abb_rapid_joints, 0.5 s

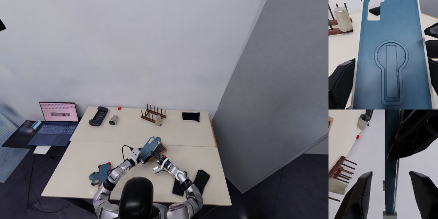R joints -36 -39 30 -3 -70 -16 -3, 358 -23 165, 66 75 -2, -33 31 89, 45. L joints -38 40 -20 -19 -49 41 -1, 366 31 155, 71 -65 -26, -67 -74 0, 79. Camera -101 -68 1036, 70 -3 -71, -2 -100 2
T_ROB_R: MoveAbsJ [-35.8,-38.8,29.6,-3.3,-70.0,-16.2,-3.1], vmax, fine, tool0;
T_ROB_R: g_MoveTo 44.9;
T_ROB_L: MoveAbsJ [-37.7,40.2,-20.0,-18.6,-48.7,41.0,-1.3], vmax, fine, tool0;
T_ROB_L: g_MoveTo 79.5;

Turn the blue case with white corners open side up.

T_ROB_R: MoveAbsJ [-38.6,-35.9,31.1,-0.1,-70.7,-15.7,-2.6], vmax, fine, tool0;
T_ROB_R: g_MoveTo 45.1;
T_ROB_L: g_MoveTo 65.2;
